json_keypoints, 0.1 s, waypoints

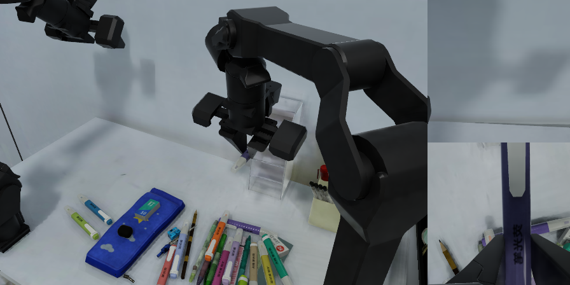R 253 -90 179, 29 4 -96, -9 -99 -7, 10. L 358 311 290, 78 -1 -63, 0 -100 2, 86. Camera -221 -263 536, 74 38 -56, 45 -89 0
{"right": {"points": [218.4, -95.1, 293.9, 254.7, -75.1, 180.3, 251.9, -104.7, 178.1]}, "left": {"points": [265.2, 312.5, 365.3, 358.6, 258.0, 291.0, 358.3, 364.0, 288.5]}}

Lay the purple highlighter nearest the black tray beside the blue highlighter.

{"right": {"points": [224.0, -0.5, 272.7, 248.2, 25.9, 157.6, 257.2, 3.8, 156.9]}, "left": {"points": [265.2, 312.6, 365.6, 358.8, 258.3, 291.4, 358.3, 364.2, 289.0]}}
